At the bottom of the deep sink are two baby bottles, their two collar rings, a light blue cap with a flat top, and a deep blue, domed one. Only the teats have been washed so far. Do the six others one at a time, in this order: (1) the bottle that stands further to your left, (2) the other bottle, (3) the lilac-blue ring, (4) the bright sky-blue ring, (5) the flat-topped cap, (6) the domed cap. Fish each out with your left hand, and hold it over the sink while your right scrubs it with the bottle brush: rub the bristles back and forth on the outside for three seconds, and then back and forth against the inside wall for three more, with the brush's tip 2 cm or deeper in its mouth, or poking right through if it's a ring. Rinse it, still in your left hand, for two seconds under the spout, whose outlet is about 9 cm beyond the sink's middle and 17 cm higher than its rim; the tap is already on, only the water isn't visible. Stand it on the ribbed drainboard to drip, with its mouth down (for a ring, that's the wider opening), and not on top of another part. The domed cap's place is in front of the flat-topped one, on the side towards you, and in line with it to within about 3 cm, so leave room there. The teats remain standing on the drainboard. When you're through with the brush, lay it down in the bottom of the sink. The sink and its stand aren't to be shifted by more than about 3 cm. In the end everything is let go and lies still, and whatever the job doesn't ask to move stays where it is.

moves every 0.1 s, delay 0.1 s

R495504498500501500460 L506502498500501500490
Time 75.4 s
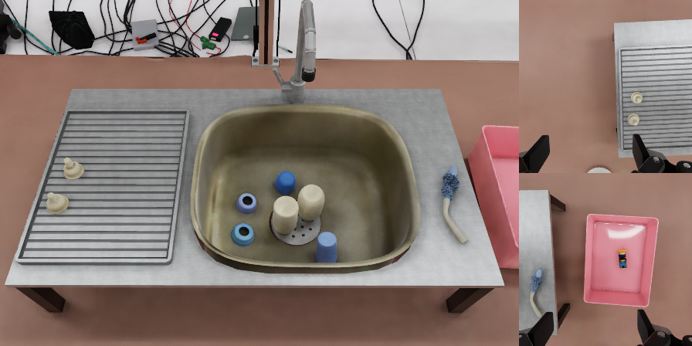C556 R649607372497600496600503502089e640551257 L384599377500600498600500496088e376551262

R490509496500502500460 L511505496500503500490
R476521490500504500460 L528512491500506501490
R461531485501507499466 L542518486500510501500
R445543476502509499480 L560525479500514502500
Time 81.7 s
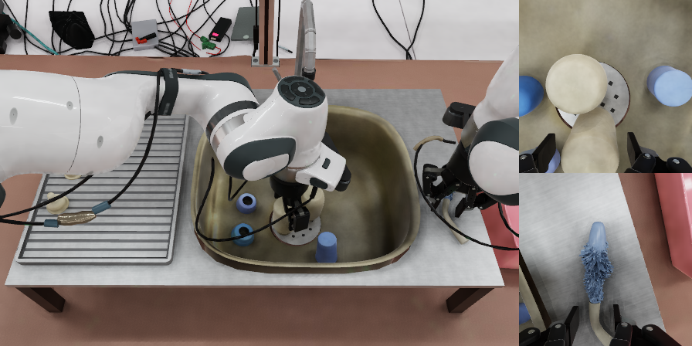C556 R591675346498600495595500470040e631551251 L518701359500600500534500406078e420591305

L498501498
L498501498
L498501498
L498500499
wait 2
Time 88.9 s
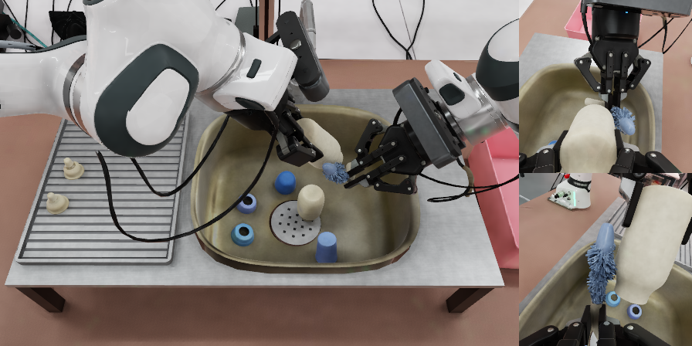C556 R539646344425565487462473588012e636551256 L524627349558581512521500402051e393555271

R486488498 L502501499
R493495500 L502501498
R499501502 L502501498
R506510507 L502501498
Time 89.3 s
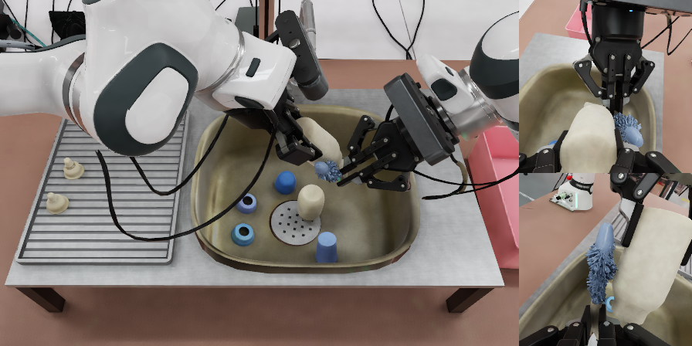C556 R536644343426565486460473587012e636551256 L524627349558581512521500402051e393555271

R510517510 L502501498
R512520512 L502501498
R513522514 L502501498
R508513511 L502501498
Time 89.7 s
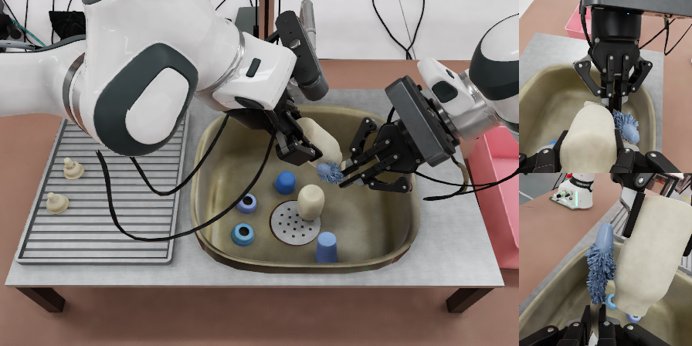C556 R538646343426566486460474588012e636551256 L524627349558581512521499402051e393555271

R502504507 L502501499
R495493502 L502501499
R491485498 L502501499
R488482497 L502500499
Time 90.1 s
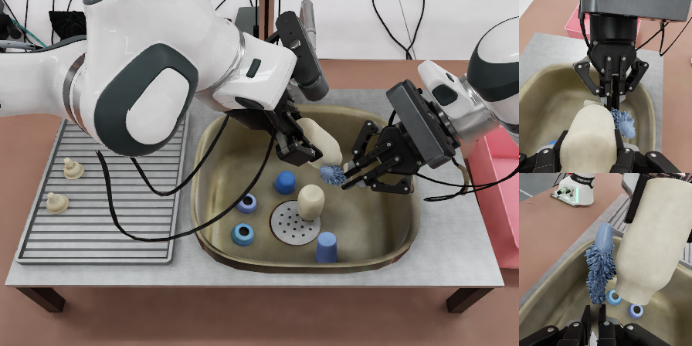C556 R538648344427566486460474588012e635551257 L524627349558581512521499402051e393555271

R488480497
R494486500
R500494503 L499502501
R507503509 L498502502
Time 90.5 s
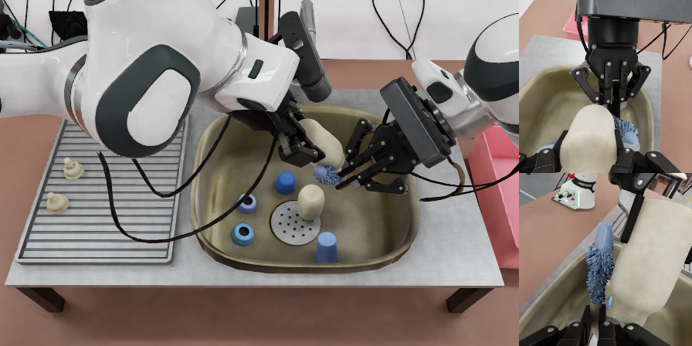C556 R536645342426566485459474587012e635551256 L525627348558580512520500402051e393555271

R512511512 L498502502
R514514514 L498502502
R514516516 L498501501
R509509513 L498500501
